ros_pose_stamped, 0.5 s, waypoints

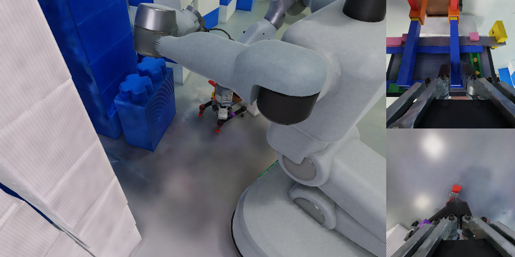R 392 -94 106, 4 -3 -100, 67 74 0, 2. L 535 -209 369, -4 -69 -73, 100 -6 1, 16. Camera -143 566 1000, 50 -44 -75, -66 -75 0
right_pose: {position: {x: 0.3925, y: -0.0942, z: 0.1056}, orientation: {x: 0.359, y: 0.933, z: -0.008, w: 0.022}}
right_gripper: {position: 0.0022}
left_pose: {position: {x: 0.5346, y: -0.2086, z: 0.3686}, orientation: {x: 0.676, y: 0.637, z: -0.268, w: 0.256}}
left_gripper: {position: 0.0159}

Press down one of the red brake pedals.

right_pose: {position: {x: 0.4039, y: -0.0955, z: 0.0763}, orientation: {x: 0.351, y: 0.935, z: -0.026, w: 0.050}}
right_gripper: {position: 0.0014}
left_pose: {position: {x: 0.5346, y: -0.2086, z: 0.3686}, orientation: {x: 0.677, y: 0.637, z: -0.267, w: 0.255}}
left_gripper: {position: 0.0000}
